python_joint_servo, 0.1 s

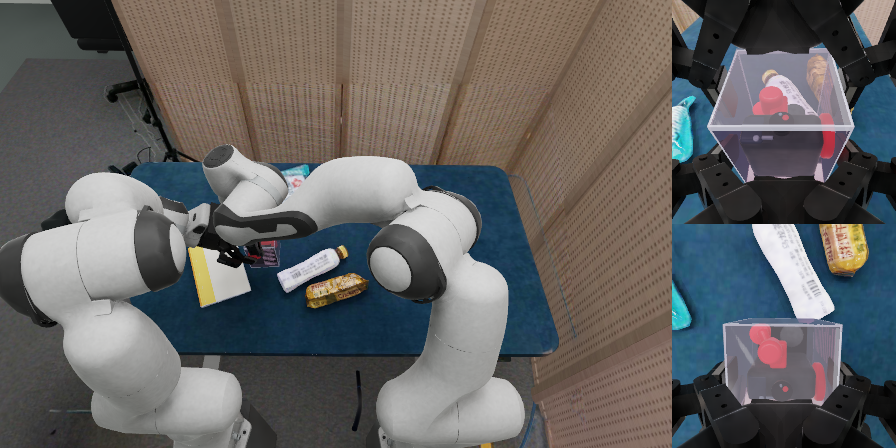R joints 3 27 48 -107 -28 117 104, 437 165 182, 1 -13 -99, -100 -8 0, 78. L joints 0 6 15 -143 -65 113 102, 434 188 151, 9 -82 -57, -100 -10 -1, 83. Camera -140 -45 1110, 57 1 -82, 3 -100 1
right.servo_j([0.049, 0.471, 0.834, -1.866, -0.493, 2.045, 1.810])
right.gripper.move(0.078)
left.servo_j([0.000, 0.100, 0.267, -2.504, -1.128, 1.977, 1.783])
left.gripper.move(0.083)

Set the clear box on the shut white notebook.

right.servo_j([0.021, 0.459, 0.851, -1.895, -0.484, 2.085, 1.770])
right.gripper.move(0.038)
left.servo_j([-0.009, 0.089, 0.260, -2.514, -1.128, 2.001, 1.763])
left.gripper.move(0.042)
